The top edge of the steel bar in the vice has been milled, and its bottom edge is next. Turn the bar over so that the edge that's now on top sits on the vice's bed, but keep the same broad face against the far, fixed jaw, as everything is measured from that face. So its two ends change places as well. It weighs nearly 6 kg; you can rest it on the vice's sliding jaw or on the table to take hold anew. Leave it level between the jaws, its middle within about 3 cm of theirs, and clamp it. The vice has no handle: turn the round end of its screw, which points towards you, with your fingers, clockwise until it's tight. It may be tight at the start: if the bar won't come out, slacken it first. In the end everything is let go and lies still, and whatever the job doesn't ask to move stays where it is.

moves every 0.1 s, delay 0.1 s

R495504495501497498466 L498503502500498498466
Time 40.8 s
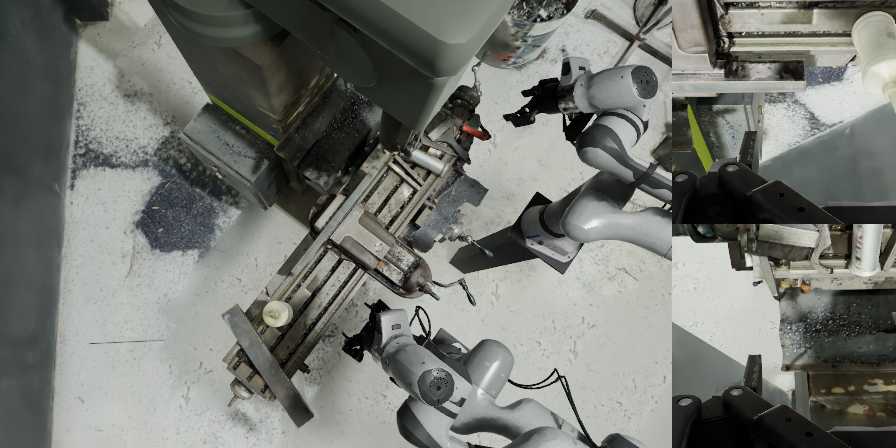C579 R620769385461588528438498422087e728726280 L510770241462587530438500422087e636728159

R490508491502494497466 L496506504501495496466
R477520479504486493469 L491513510501490491469
R469527471505480491479 L487517515501486488478
R458535461506475488488 L482523520501482484487
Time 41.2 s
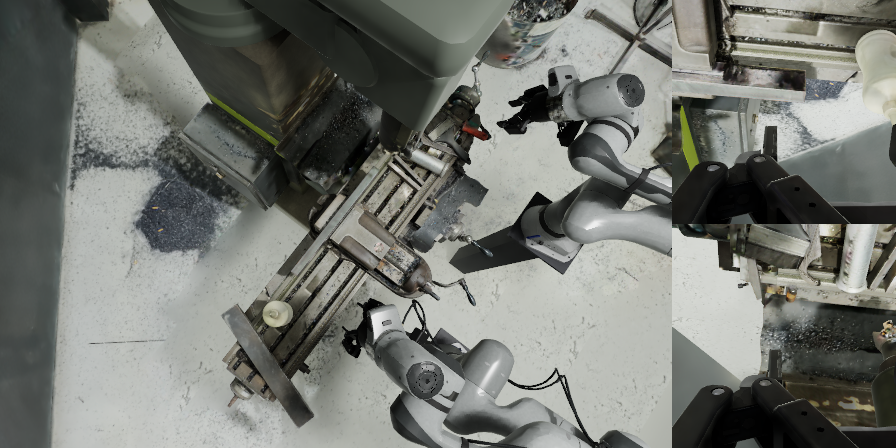C579 R614775379463589526451505413061e728724284 L508774243467590528447507415062e631722163

R454537459508472486500 L479525522502479482500
R451539457509472486500 L479526523502478481500
R451539458508472486500 L479525523502478481500
R453538458508471486500 L481525523503478480500
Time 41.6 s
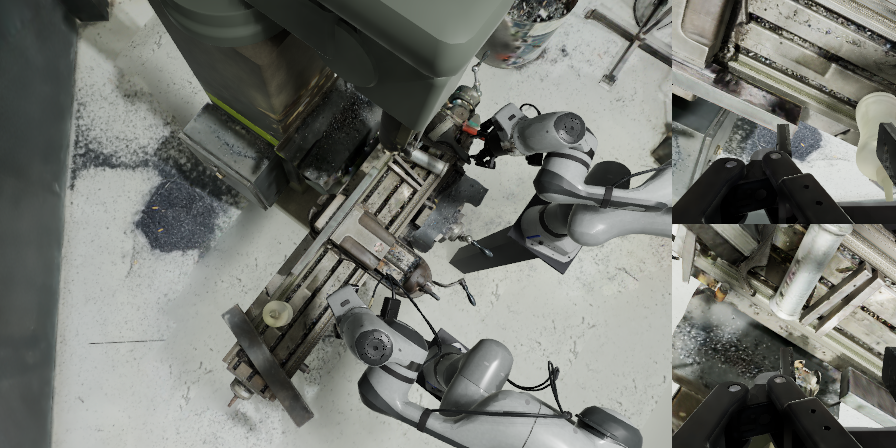C579 R595791360472593523494522403054e721714297 L500786252485596523480520404053e613707178

R452538458508471486500 L481526522503478480500
R452538457508472486500 L480526523503479481500
R452538457508472486500 L480526523502479481500
R450536460507472486500 L480525523503478480500
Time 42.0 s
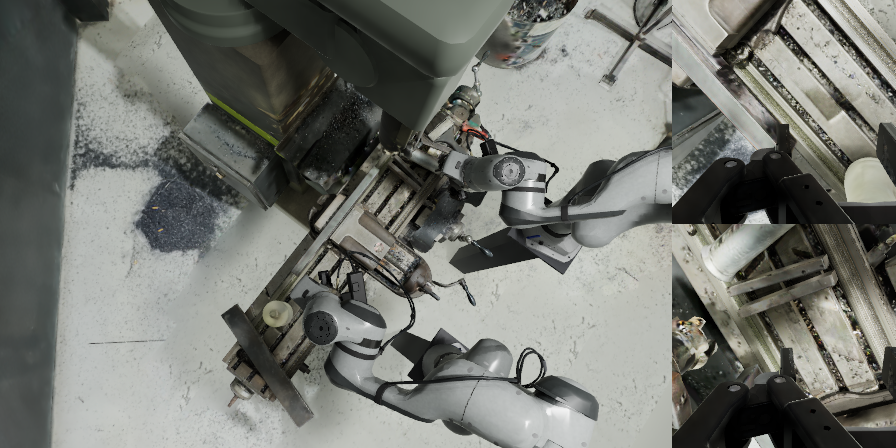C579 R576808341482595524542530414054e697702308 L492798261505597525519524405053e592700192

R450536463507473486500 L480525523503478480500
R449530478504480488500 L479526523503479481500
R449524490502485489500 L480526524503479481500
R447515510498492490500 L480526524503479481500
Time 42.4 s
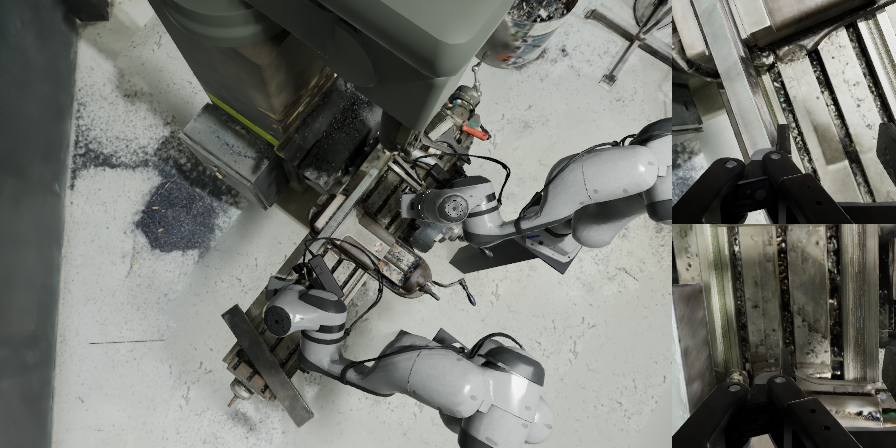C579 R556822328491596526574524437054e665702317 L484809270523591534556516418053e571702205

R446511518496497491500 L480526522503480482500
R444508525494499491500 L481529521502485486500
R445509524494500491500 L482532520502489490500
R451508520495500492500 L486530518501494494500
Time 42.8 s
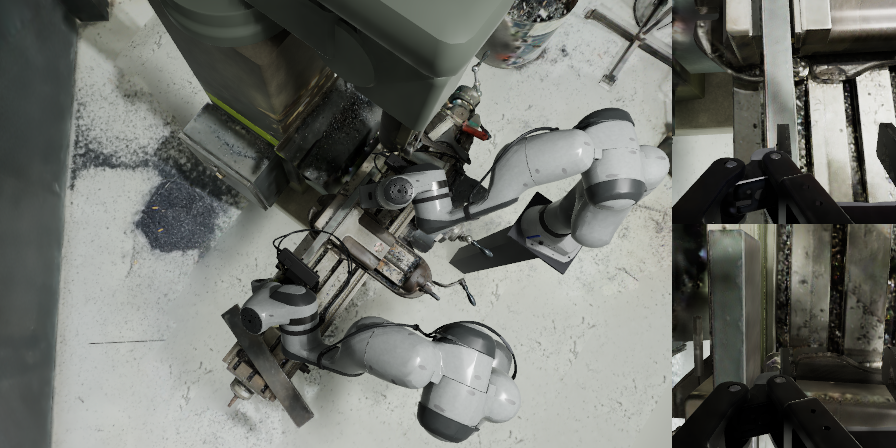C579 R533827336502598520579511440054e641711326 L476822279533583544577502437053e555709214

R457506518495500493500 L488526514501498498500
R472503511496500496500 L492517509
R482501507498500497500 L495511506
R494501502 L498504502
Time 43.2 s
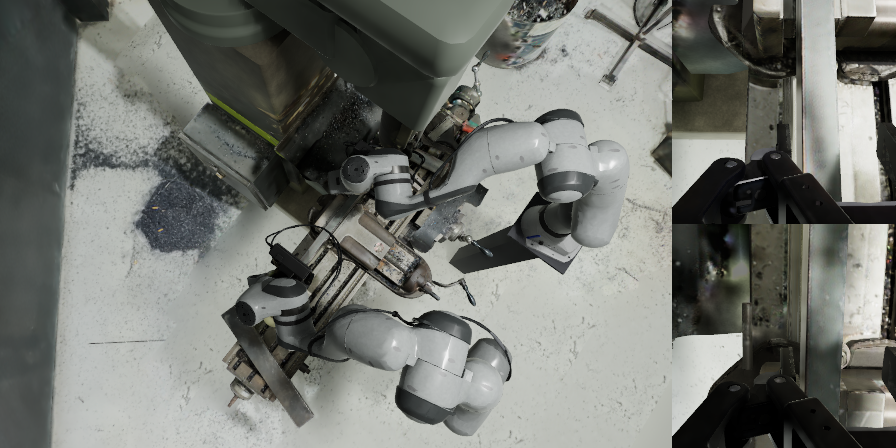C579 R518830343510599514580501439054e625723332 L473832284535582546580500439053e547714220

R498500499 L499501502
L499500501
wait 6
R501504501 L501503502
R501508502 L503507504
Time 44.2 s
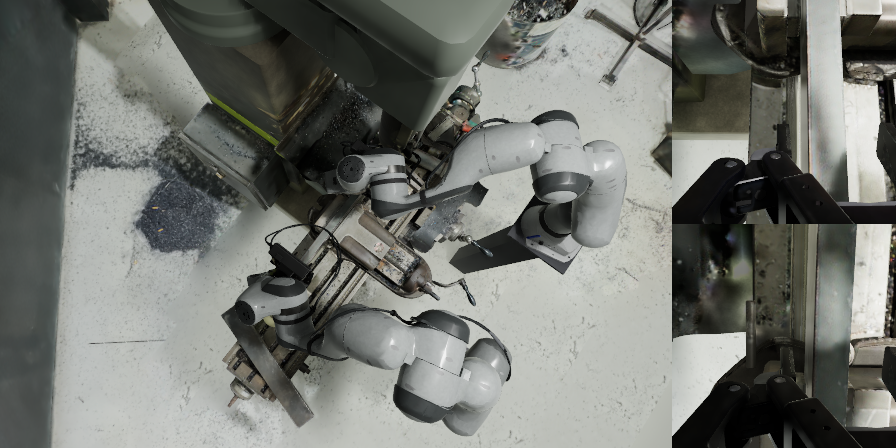C579 R517830344511598514580500440054e624725332 L472832284535582546580500439053e546715220

R502517504 L506515509
R502522504 L508518511
R501518503 L507514509
R500513502 L505510506
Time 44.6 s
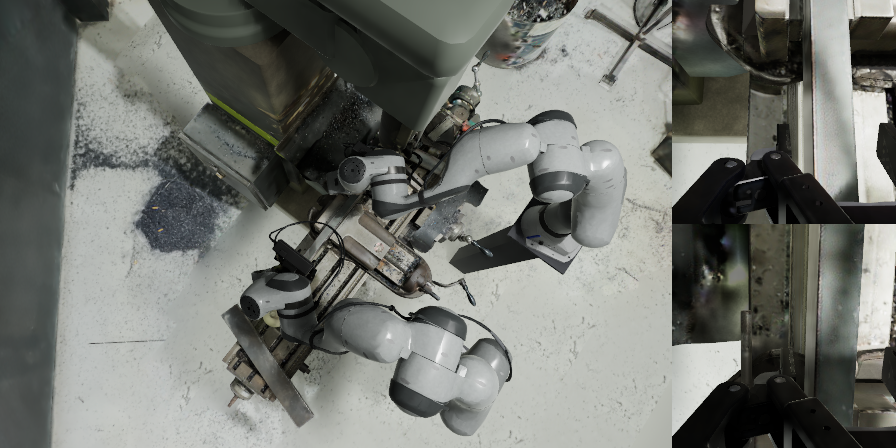C579 R519837345511598514580499440054e623726333 L475838288535582546579500439053e544717222

R501510502 L504508504
R501512502 L505510506
R500511502 L504509506
R500508502 L503506504
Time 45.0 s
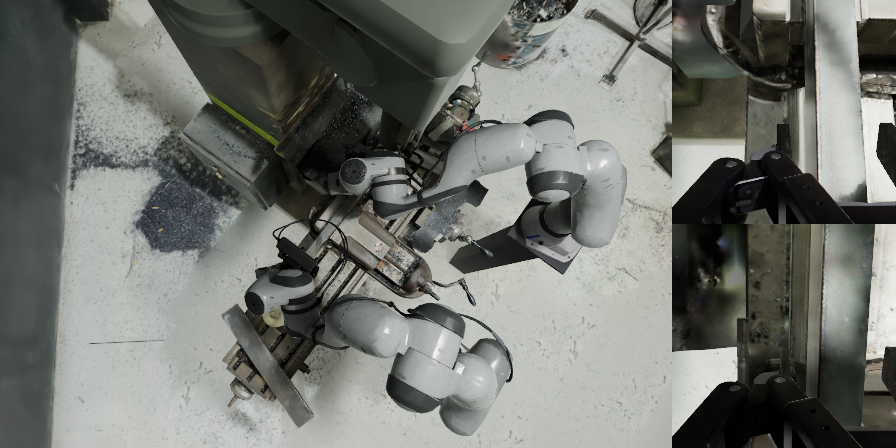C579 R519842346511598514580499440054e622727334 L476842290535582546580500439053e544718224

R500506501 L502504501
R500506501 L503505502
R499507501 L503506503
R500508502 L503506504
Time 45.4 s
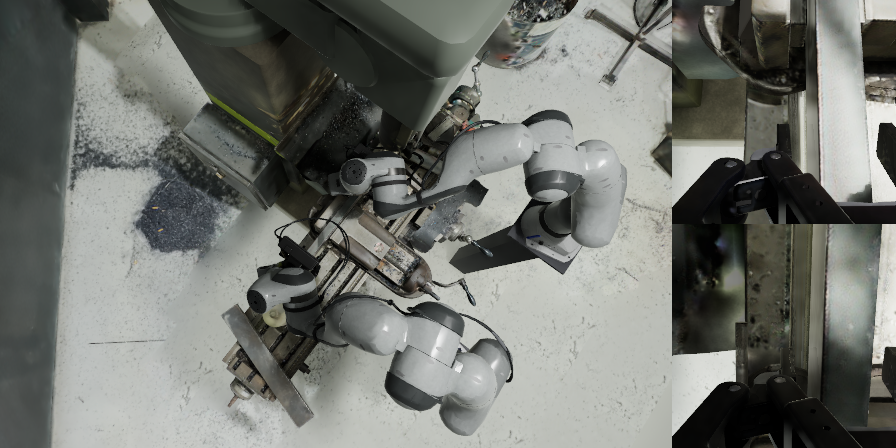C579 R520844346511598514580500440054e621728334 L477844291535582546580500439053e543718224

R499505501 L502503502
hold
hold
hold
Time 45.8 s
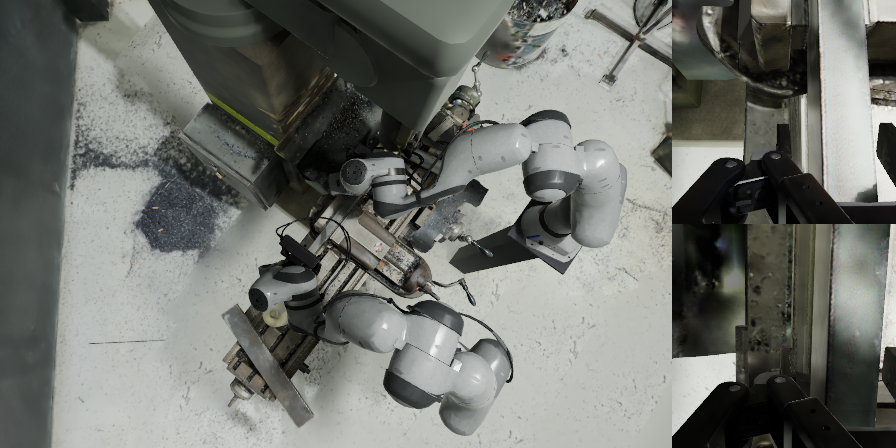C579 R520846347511598514580500440054e621729334 L478845292535582546580500439053e543719225

hold
R500500500500501500460 L501500499500501500460
R500500500500501500460 L500500499500501500460
R500500500500500500460 L500500500499500500460
R500500500500500500460 L500500500499500500460
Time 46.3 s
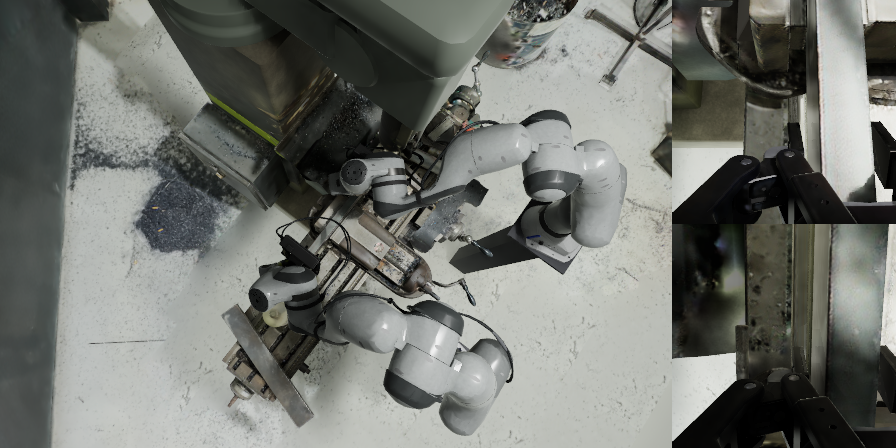C579 R520845346511598514579500439037e621729334 L478845292535582546579500439037e543719225

R500500500499500500468 L500500500500500500468
R500500501499500500475 L499500500500500500474
R500500501500500500474 L499500500500500500474
R499500501500500500474 L499500500500500500474
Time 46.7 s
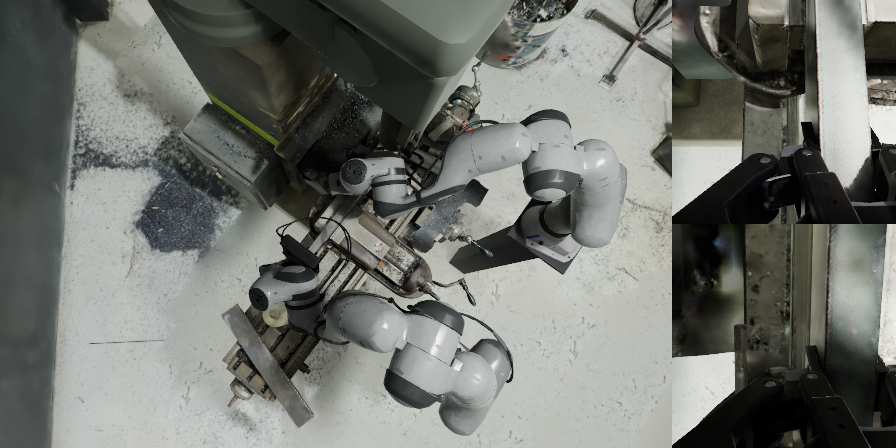C579 R520845346511598514579499439026e621729335 L478845292535582545579500439026e543719225

R500500501
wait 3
R499497501 L499497500
R499494500 L499494500
R500494500 L499494500
R500494501 L499494500
R500494501 L499494500
R500494500 L499494500
R500494500 L499494500
R500494501 L500494500
R500495501 L500494500
R500495501 L500494500
R500495501 L500495500
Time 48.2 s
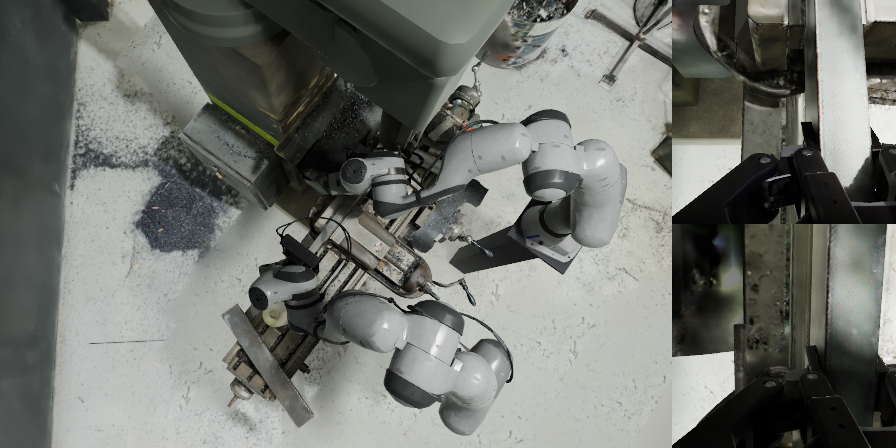C579 R520845346511598513579499439026e621729335 L478845292535582545579500439026e543719225

R500495501 L499495500
R500495501 L499495501
R500495501 L499495501
R500495501 L499495501
R500494501 L499494501
R500493501 L499493501
R500491501 L499491501
R500489501 L500489501
R500488501 L500487501
R500487501 L500487500
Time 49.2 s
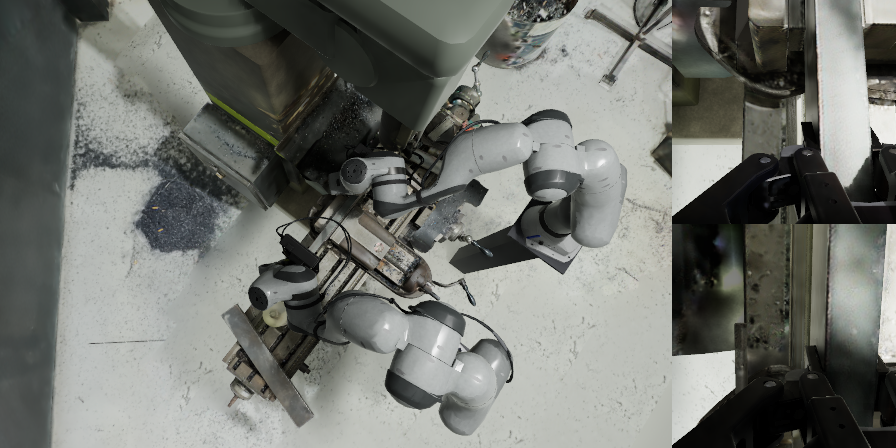C579 R520844346511598513579499439026e621728334 L478844292535582545579500439026e544718225

R500488501 L500488500
R500489501 L500489501
R500490501 L500490501
R500490501 L499490501
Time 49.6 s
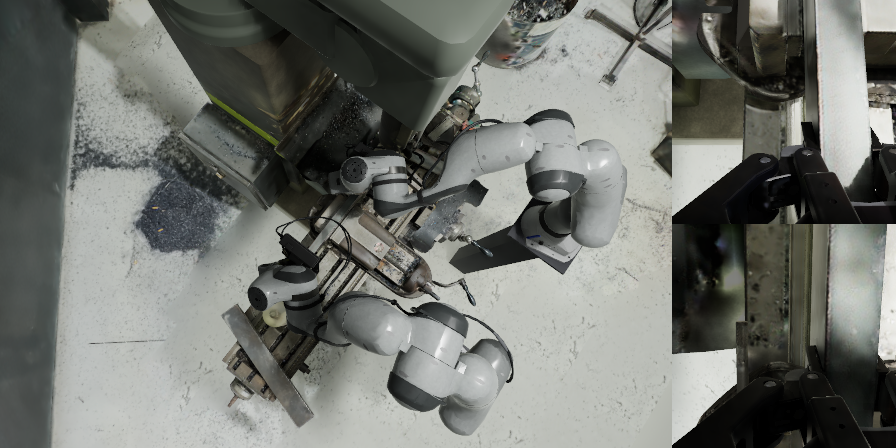C579 R520842346511598513579499439026e622727334 L478841292535582545579500439026e545717224

R499490501 L499489501
R499490501 L499489501
R500490502 L499490501
R500490502 L500490501
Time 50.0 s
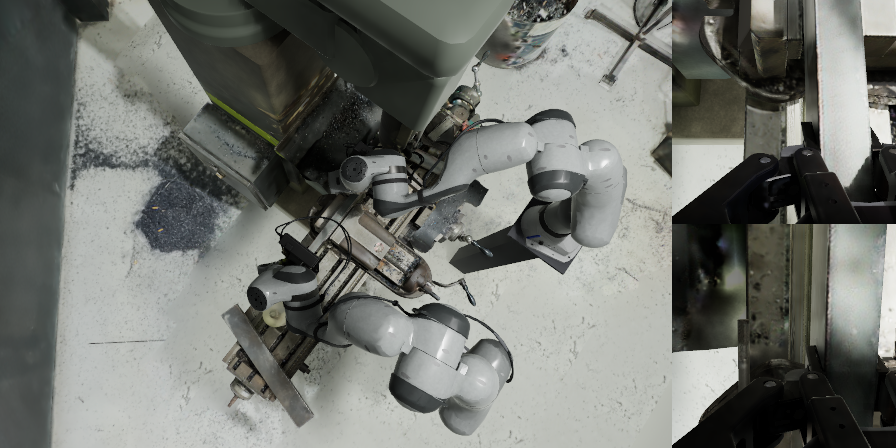C579 R520840346511598513579499439026e623727334 L478840292535582545579500439026e545717224

R500490502 L500490501
R500490501 L499489501
R500490501 L500489501
R500489501 L500489501
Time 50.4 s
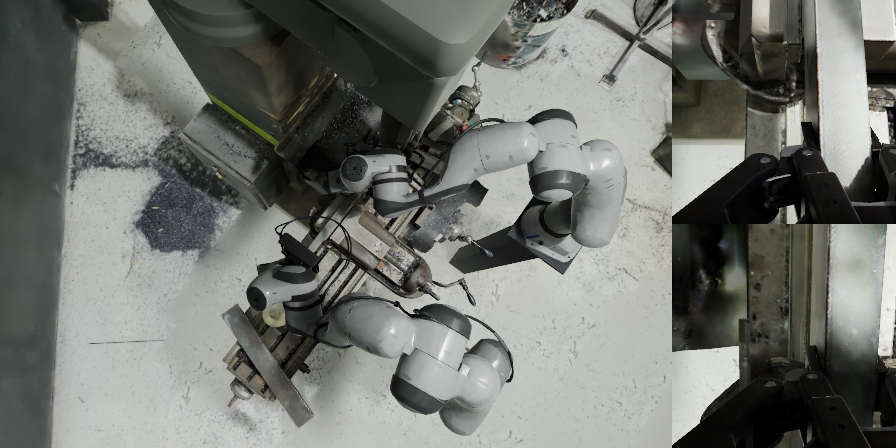C579 R520838346511598513579499439026e623726334 L478838292535582545579500439026e546716223

R500488502 L500488501
R500488502 L500487502
R500488502 L499487501
R500488502 L499488501
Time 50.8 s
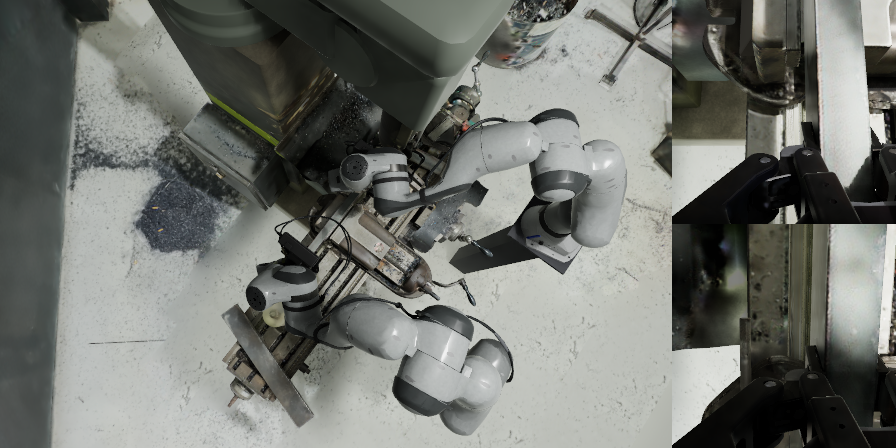C579 R520836346511598513579499439026e624725333 L478836292535582545579500439026e547715223

R498489503 L498488502
R497489504 L497488504
R493490509 L493489509
R490492512 L490491512
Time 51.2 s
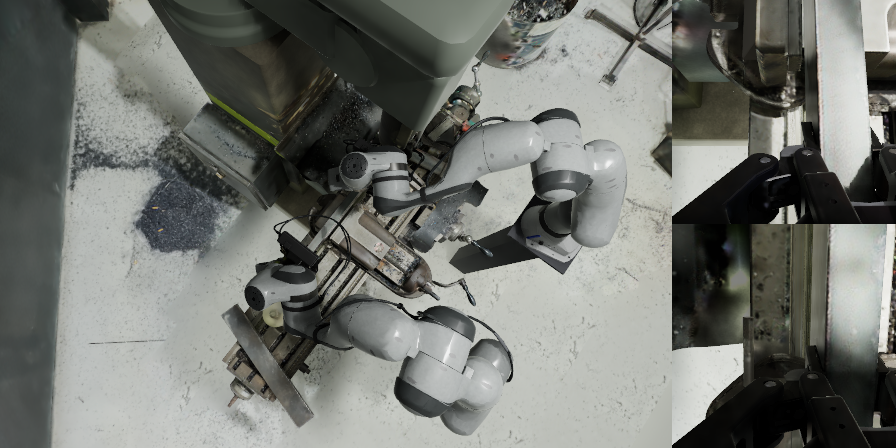C579 R519834347511598513579499439026e624725333 L477834292535582545579500439026e547715223

R488495515 L487494515
R488496514 L488496515
R492496511 L491495511
R494497508 L494496508
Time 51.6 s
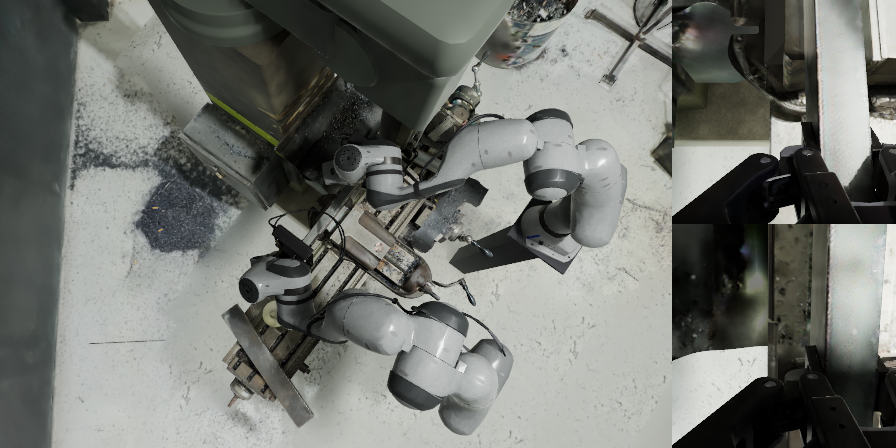C579 R515834351511599513579499439026e621728335 L473834297535582545579500439026e545718225

R495499507 L495498506
R496499506 L496499506
R497500505 L497500505
R498500504 L498499504
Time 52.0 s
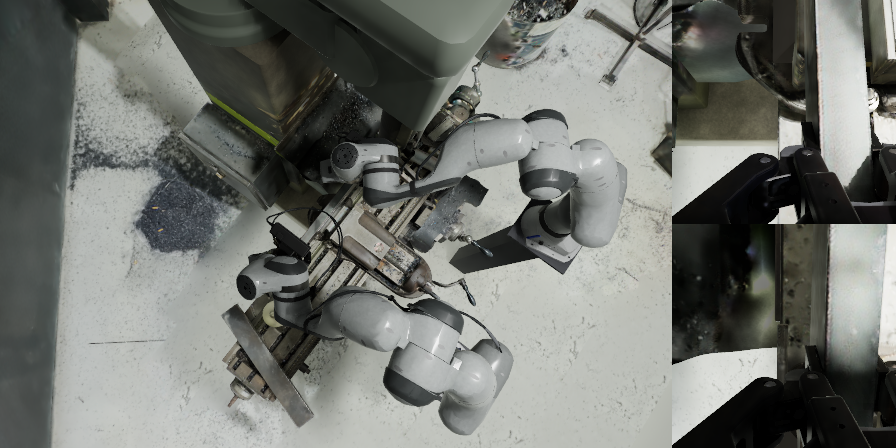C579 R514836353512599513579499439026e620730336 L472835299535583544579499439026e543719226

R498499503 L498498503
R498499503 L498499503
R498500503 L498500503
R499501503 L498500503
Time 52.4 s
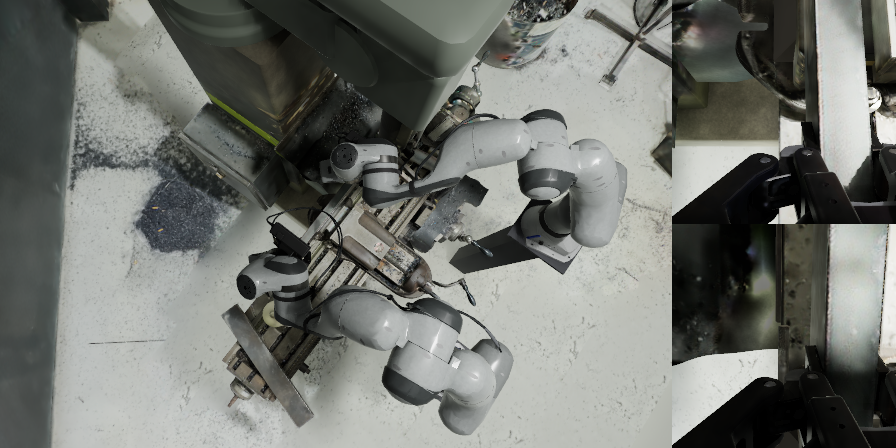C579 R514836353512598513579499439026e619731336 L472836299535582544579499439026e543720226

R499501503 L499501503
R499501503 L499501503
R499501503 L499501503
R499501503 L499501503
R499501503 L499501502
R499501502 L499501502
R500501501
R500501501
